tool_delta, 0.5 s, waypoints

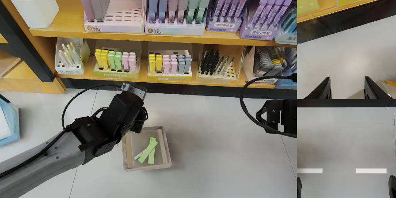R 312 369 181, 2 87 49, 100 1 -4, 98. L -44 516 280, 24 67 71, 93 4 -35, 37. Camera 678, 0 85 53, 100 0 0

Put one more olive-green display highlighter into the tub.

R500500500500500500501 L580443523521544483501
